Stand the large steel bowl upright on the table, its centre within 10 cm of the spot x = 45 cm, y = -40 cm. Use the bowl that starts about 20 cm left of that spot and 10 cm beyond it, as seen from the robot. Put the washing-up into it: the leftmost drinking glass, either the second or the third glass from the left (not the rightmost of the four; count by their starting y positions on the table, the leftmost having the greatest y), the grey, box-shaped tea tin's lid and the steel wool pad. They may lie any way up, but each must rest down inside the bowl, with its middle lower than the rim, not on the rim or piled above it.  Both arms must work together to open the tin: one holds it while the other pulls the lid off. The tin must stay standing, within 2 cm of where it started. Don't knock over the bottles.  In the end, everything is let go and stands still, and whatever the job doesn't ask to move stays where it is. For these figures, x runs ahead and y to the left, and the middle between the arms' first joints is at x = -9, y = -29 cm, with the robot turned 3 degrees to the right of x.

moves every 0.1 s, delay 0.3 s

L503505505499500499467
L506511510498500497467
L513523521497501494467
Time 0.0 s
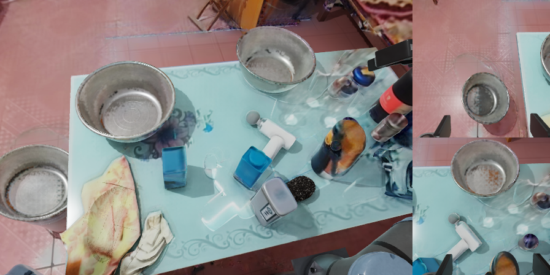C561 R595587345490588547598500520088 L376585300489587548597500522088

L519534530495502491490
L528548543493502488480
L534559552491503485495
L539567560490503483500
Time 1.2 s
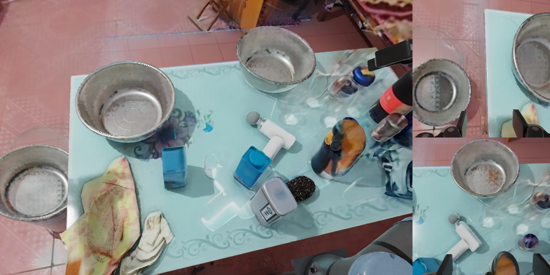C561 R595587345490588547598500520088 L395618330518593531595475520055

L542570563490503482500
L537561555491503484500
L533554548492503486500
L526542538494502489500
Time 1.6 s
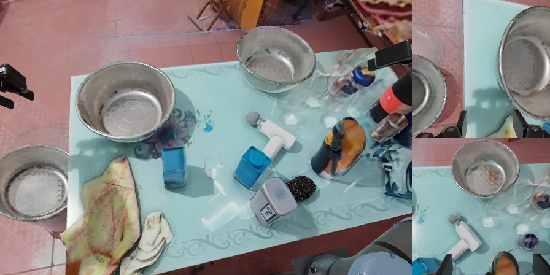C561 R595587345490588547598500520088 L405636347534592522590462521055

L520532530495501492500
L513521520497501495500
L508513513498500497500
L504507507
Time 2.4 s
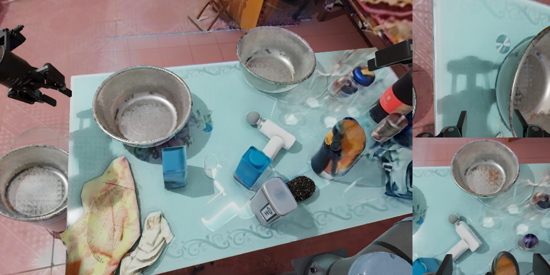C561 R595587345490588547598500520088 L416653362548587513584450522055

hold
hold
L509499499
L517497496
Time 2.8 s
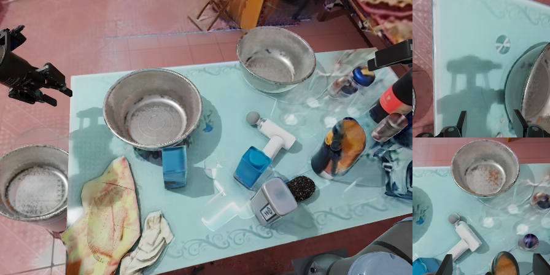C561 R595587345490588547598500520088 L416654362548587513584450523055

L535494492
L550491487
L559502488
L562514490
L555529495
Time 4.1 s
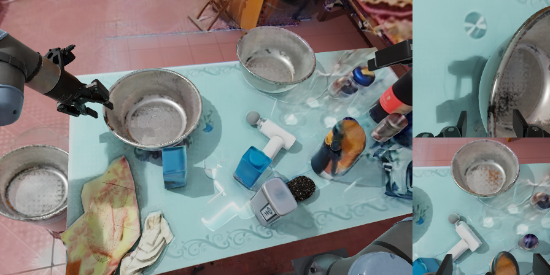C561 R595587345490588547598500520088 L441664361548587513584450522055

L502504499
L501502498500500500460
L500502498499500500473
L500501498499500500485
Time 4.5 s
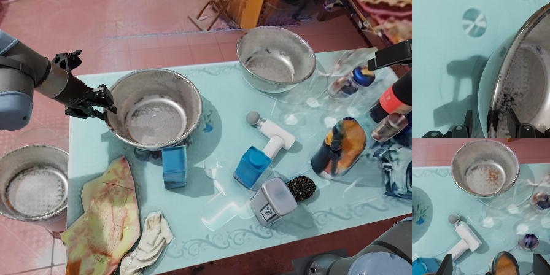C561 R595587345490588547598500520088 L444668362548587513584450522035

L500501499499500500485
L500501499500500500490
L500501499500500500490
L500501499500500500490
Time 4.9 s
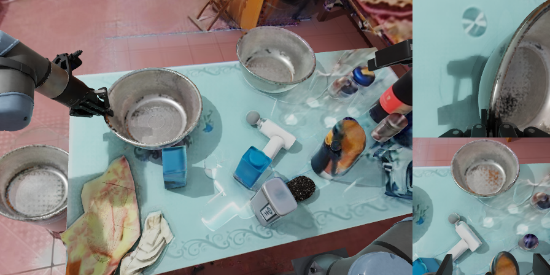C561 R595587345490588547598500520088 L444669361548587513584450522010

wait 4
L500494499
L500487499
L500482499
L499477500
L499480501
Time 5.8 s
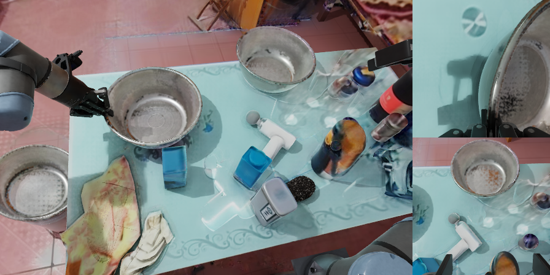C561 R595587345490588547598500520088 L444668361548587513584450522010

L499485501
L499490502
L499493502
L499496502
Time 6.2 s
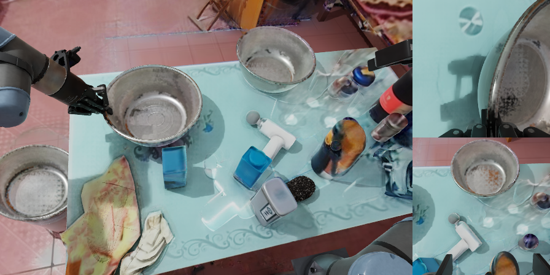C561 R595587345490588547598500520088 L444665361549587512583450523010

L499498501
hold
hold
hold
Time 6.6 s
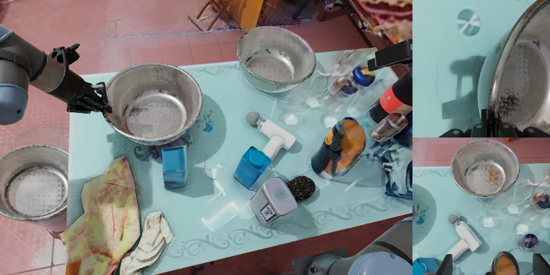C561 R595587345490588547598500520088 L444663361549587512584450523010

L506500503
L512499506
L526499511
L538499515
L548501518
L554503520
L547510517
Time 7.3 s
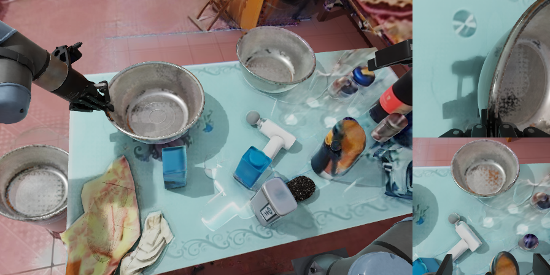C561 R595587345490588547598500520088 L447662362548587513584450522010

L538518514
L525520509
L515519505
L508515503
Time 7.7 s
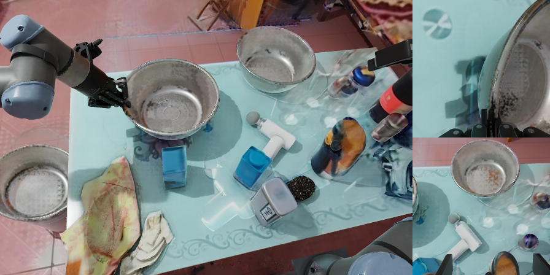C561 R595587345490588547598500520088 L458663366548587513584450522010

L504510502
L502507500500500500535
L502505500500500500535
L501504499500500500535
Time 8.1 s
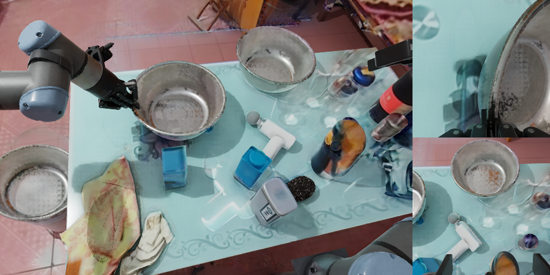C561 R595587345490588547598500520088 L462667368548587513584450522010

L501503499499500500535
L501503499499500500527
L501503499499500500511
L501503499
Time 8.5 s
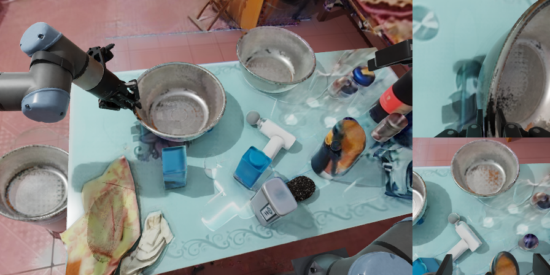C561 R595587345490588547598500520088 L463667369548587513584450522026

L501503500
L501502500
L500502500
hold
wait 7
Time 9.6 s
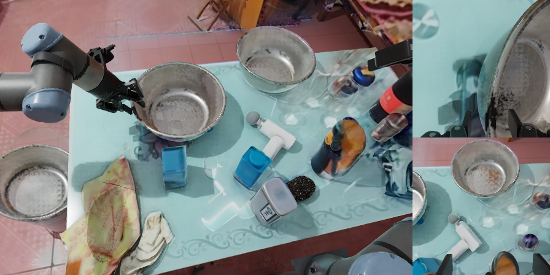C561 R595587345490588547598500520088 L463668368548587513584450522045

hold
R496504495498499500489 L496492499
R492508490497499499489 L492485498
R484517479494497498489 L483467494501501500500
R478524471492496497490 L476451490
R474529464490495496500 L480441470508506500540
R471532460488495496500 L487435451514510499540
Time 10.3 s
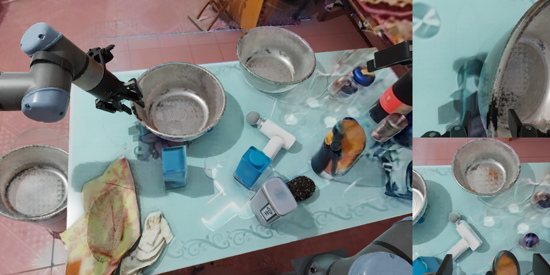C561 R595587344490588547598500520087 L463668368548587512584450523045

R470534458487494496500 L507449429522515499540
R469535457487494496500 L524465414527519499540
R468535457487494496500 L541479406531522499530
R468535456487494496500 L552490402534524499514
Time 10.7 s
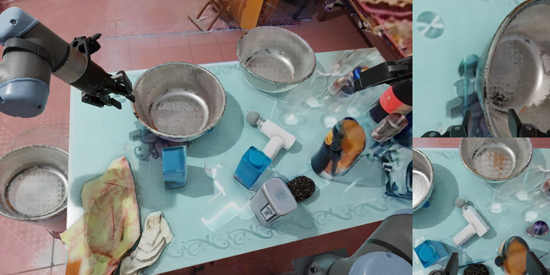C561 R588594336491592539597499524077 L458654362549586515584449516051

R468535456487494495500 L562495402535525499500
R468535456487494495500 L568497403536526499500
R468536456487494495500 L574498407536526499500
R468536456487494495500 L578498410537527499500
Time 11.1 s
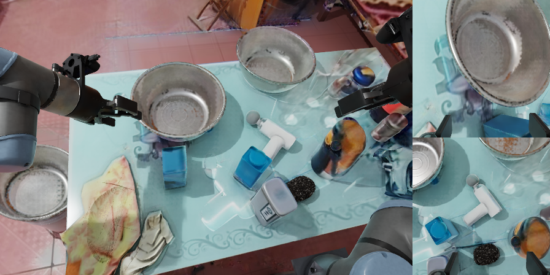C561 R581602326492596528596499529077 L466648341553580527585448489086

R469537456487494496500 L584498415537527499500
R469537457488494496500 L588498419537527499500
R471540459488495496500 L593497424536526499500
R473543461489495496500 L597498428536526499500
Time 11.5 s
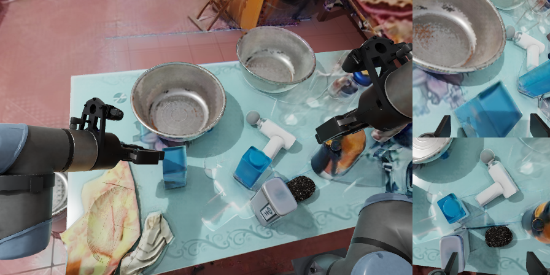C561 R573611315495598517594499534077 L483647319561570537578456456087

R476548466490496496500 L600503436534525498500
R479553471492496497500 L603508442533524498500
R484555478494497498500 L600521455528521498500
R488555483495497498500 L597531467524518498500
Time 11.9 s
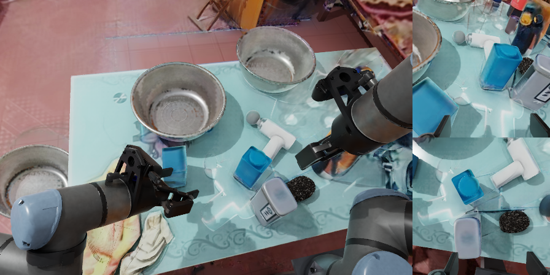C561 R566620305497600507592500539077 L505647302570558543565474429087

R492548489497498499500 L582540481518513499500
R495540493 L569544491512509499500
R497528496 L552540498508505499500
R498518498 L538535502505503499500
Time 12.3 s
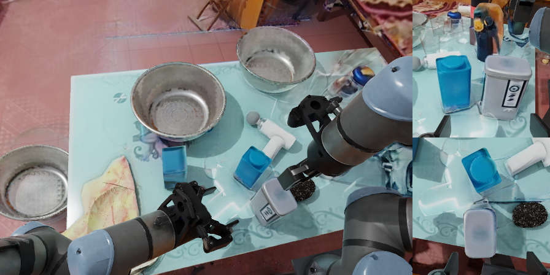C561 R561633300499600502591500541077 L530651291578547542551493414087

R499510499 L524524502
R500505499 L514515502
R500503499 L507508501
L503504500
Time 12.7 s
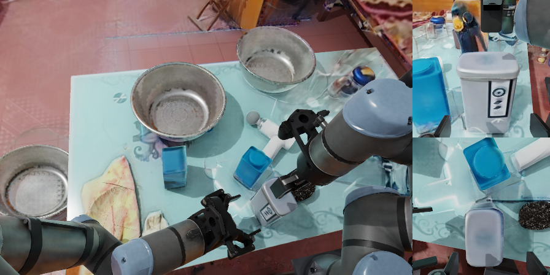C561 R560640298500600501591500542077 L543661291581543541546500411087

hold
hold
hold
L499498499
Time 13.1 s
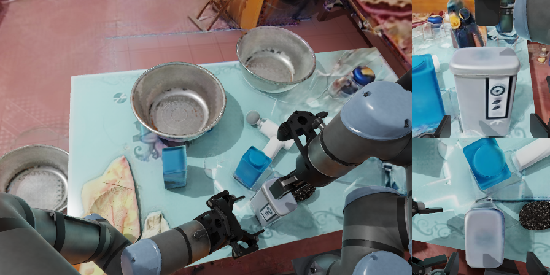C561 R560641298500600501591500542077 L546664291581542541545500411087

L499498499
L499498499
L499498499
hold
hold
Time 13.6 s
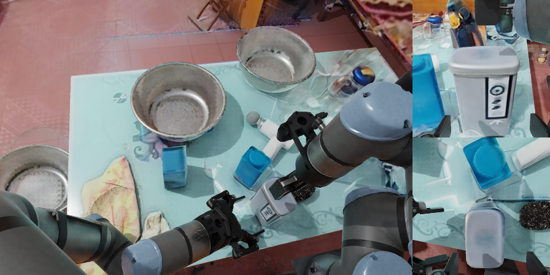C561 R560642298500600500591500542077 L546664291581542541545500411087

hold
hold
hold
R498507500500501500500 L506505506500501500500
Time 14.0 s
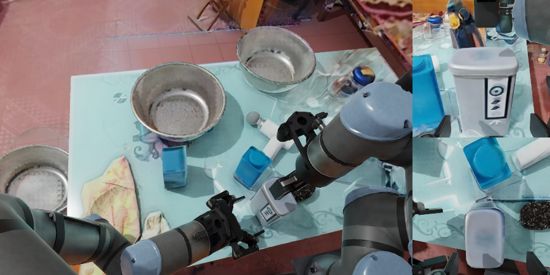C561 R560642298500600500591500542077 L546663291581542541545500411087

R495515501 L512509510
R494523501500502500500 L518513514500502500500
R493529501499503500500 L523515516
R495530500 L525516515
R496530500 L526515514
R498526500 L525514513
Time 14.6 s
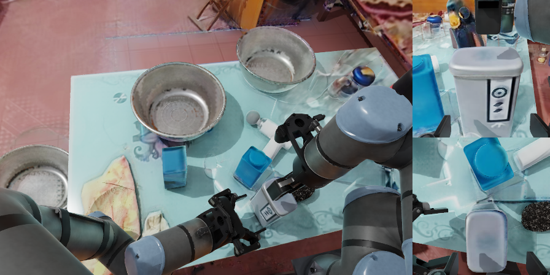C561 R560643298500600501591500542077 L548664292581542541545500411087

R499523500 L524514512
R500516500500500499484 L520511509
R500510500500500499484 L516509507
R500506500500500499484 L511506505
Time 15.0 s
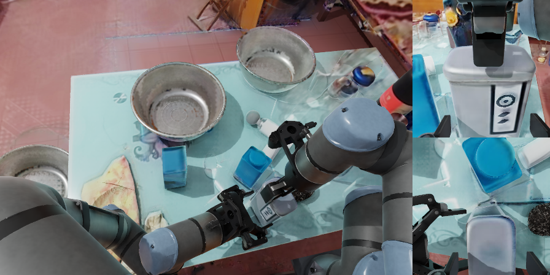C561 R558650298499600500592501540077 L553668296582542540544500410087

R500503500 L506504503
L504503502
L502502501
hold
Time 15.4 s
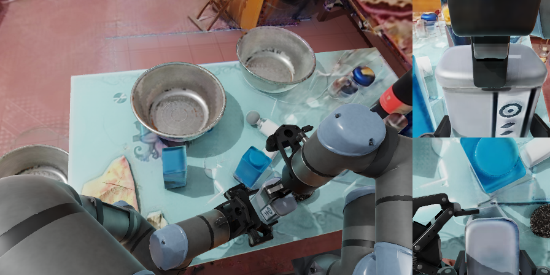C561 R558654298500600500592500540062 L558670298582542540544500410087

hold
hold
R500501500500500500460 L501501500500501500460
R500500500500500500460 L500501500500501500460
R500500500500500500460 L500500500500501500460
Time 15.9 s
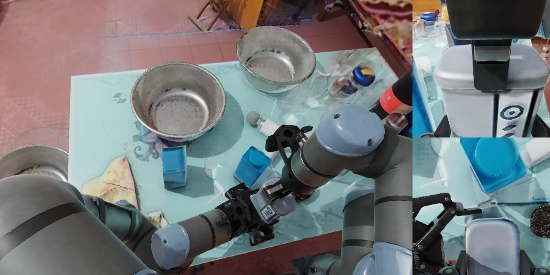C561 R558654298500600500592500540061 L559671298582542540543500410087

hold
R500500500500500500460 L500500500500500500460
R500500500500500500460 L500500500500500500460
R500500500500500500460 L500500500500500500460
